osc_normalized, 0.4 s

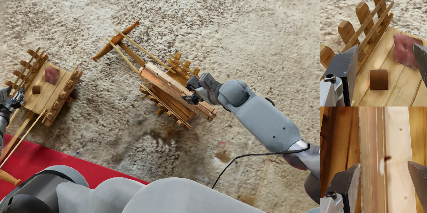R 488 113 126, 11 52 -84, 97 -23 -1, 44. L 218 716 212, 76 39 -53, 45 -89 0, 46. Camera 97 59 1196, 26 12 -96, 40 -92 0

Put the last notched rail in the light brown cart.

[-0.071, -0.384, 0.380, -0.001, -0.003, -0.003, 0.11, 0.000, 0.000, 0.000, 0.000, 0.000, 0.000, 0.07]
